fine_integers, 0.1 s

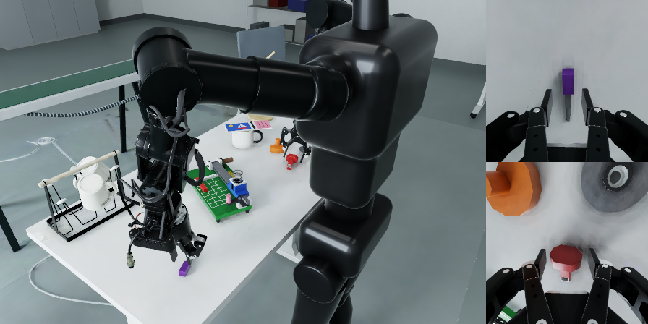R 279 -246 20, 20 19 -96, -90 -35 -25, 60. L 234 371 58, 8 -20 -98, 93 37 0, 37. Camera -257 801 704, 50 -69 -52, -81 -59 0
27926,-24606,1993,-23797,16013,-814,5958,23387,37069,5762,16600,24457,-1734,3684

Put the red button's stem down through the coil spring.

28427,-24255,1807,-24300,16872,738,5966,23402,37093,5764,16592,24463,-1727,3574
